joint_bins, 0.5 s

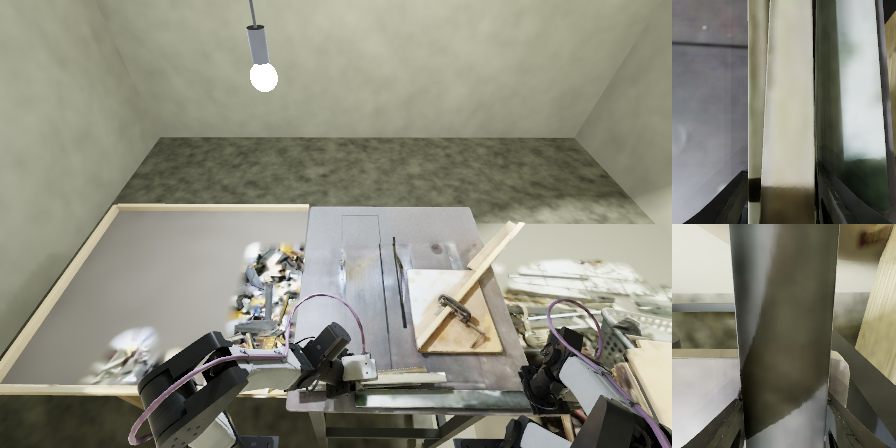R joints -32 68 24 -42 9 58, 120 -417 14, -2 -17 -98, -100 0 2, 40. L joints -51 92 31 4 23 29, 158 15 24, 3 -64 -77, -100 -5 1, 33. Camera -84 65 869, 68 1 -73, 1 -100 -1

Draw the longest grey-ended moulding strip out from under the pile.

130 127 127 124 129 136 0 127 127 127 127 128 127 66
